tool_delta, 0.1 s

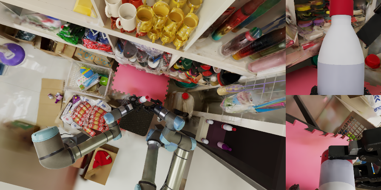R 68 913 1, -60 67 44, -79 -42 -43, 87. L 33 972 17, 79 43 43, 48 1 -88, 46. Camera 1601, 4 100 6, 100 -4 0

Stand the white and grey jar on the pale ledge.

R500500500 L513511498500500500460
